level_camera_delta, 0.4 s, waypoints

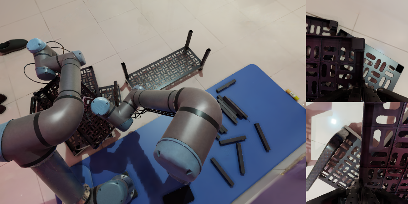R -299 869 362, -27 87 41, -67 14 -73, 3. L -519 871 566, 10 99 11, 62 -15 77, 3. Camera 1003, 0 92 40, 100 0 0

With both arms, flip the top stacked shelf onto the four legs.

R509367526539465475497 L459369450539465474497
